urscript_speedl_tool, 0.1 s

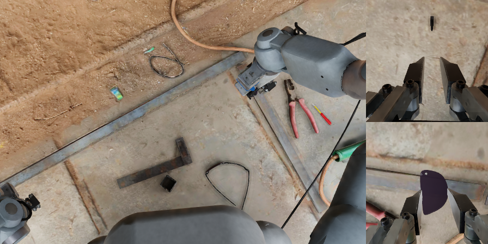R 213 1363 402, -1 100 -1, -63 0 78, 32. L -410 1326 51, -9 99 11, 76 -1 65, 18. Camera 1436, 0 98 21, 100 0 0

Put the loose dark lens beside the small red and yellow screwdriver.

speedl(in_tool([-0.266, -0.113, -0.001, 0.01, -0.06, 0.22]), a=5) # right
rq_move(255) # right
speedl(in_tool([0.000, 0.000, 0.000, 0.00, 0.00, 0.00]), a=5) # left
rq_move(208) # left
